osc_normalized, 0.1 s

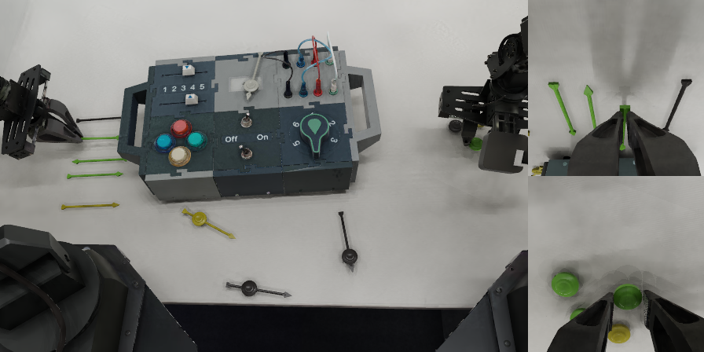R 285 -258 27, -1 0 -100, 19 98 0, 22. L 298 393 31, 2 -41 -91, 100 4 0, 2. Camera -105 6 706, 44 9 -90, 3 -100 -8

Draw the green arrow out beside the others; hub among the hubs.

[-0.003, -0.001, -0.018, 0.000, 0.000, 0.000, 0.44, 0.002, -0.002, -0.020, 0.000, 0.000, 0.000, 1.00]
